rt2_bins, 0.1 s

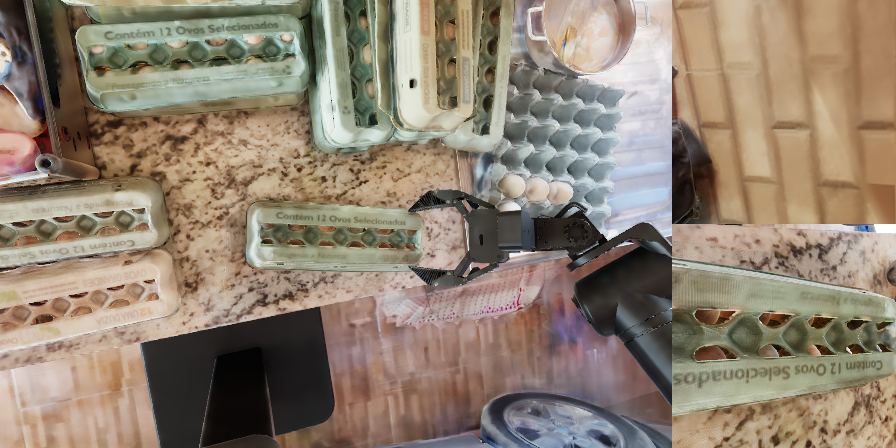R 217 -339 59, 4 71 -70, 97 -19 -14, 90. L 488 322 287, 92 -30 -25, -31 -95 -1, 95. Camera 307 -89 694, -7 -22 -97, -14 -96 23

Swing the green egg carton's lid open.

0 130 128 130 130 140 128 42 128 128 128 128 128 128 0
